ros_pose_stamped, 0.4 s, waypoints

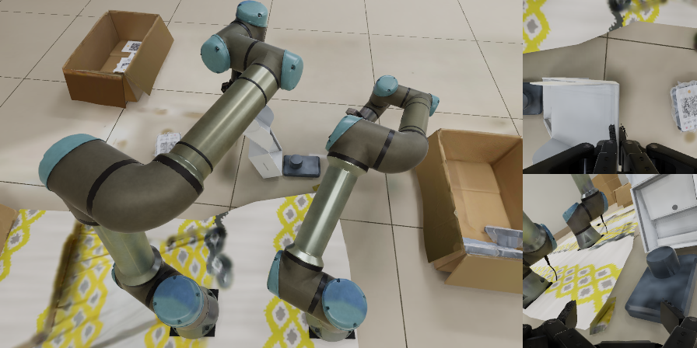R 564 -276 85, -68 67 -31, 72 51 -47, 88. L 562 77 328, 0 17 -99, 3 98 17, 2. Camera -126 -11 1005, 54 2 -84, 2 -100 -1
right_pose: {position: {x: 0.5638, y: -0.2756, z: 0.0851}, orientation: {x: -0.489, y: -0.644, z: -0.075, w: 0.583}}
right_gripper: {position: 0.0876}
left_pose: {position: {x: 0.5615, y: 0.0772, z: 0.3280}, orientation: {x: 0.017, y: 0.996, z: 0.085, w: 0.001}}
left_gripper: {position: 0.0024}

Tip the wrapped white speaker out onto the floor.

right_pose: {position: {x: 0.5654, y: -0.2751, z: 0.0992}, orientation: {x: -0.496, y: -0.639, z: -0.081, w: 0.582}}
right_gripper: {position: 0.0875}
left_pose: {position: {x: 0.5622, y: 0.1031, z: 0.3165}, orientation: {x: 0.017, y: 1.000, z: 0.018, w: 0.000}}
left_gripper: {position: 0.0000}
